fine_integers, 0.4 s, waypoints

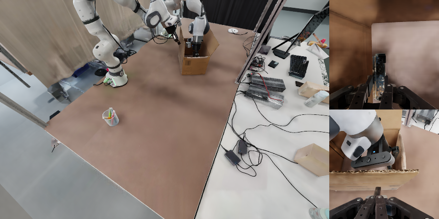R 405 -119 286, 45 28 -85, 53 -85 0, 0. L 554 -62 109, 15 -30 -94, -50 80 -34, 26. Camera 860 -1149 854, -30 51 -81, 87 49 -2
40509,-11915,28562,-27728,-7935,-7951,0,55446,-6169,10930,-8253,29172,-5203,2575

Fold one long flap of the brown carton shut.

40509,-11910,28566,-27732,-7933,-7926,0,55470,-5809,8958,-8297,29171,-5082,0
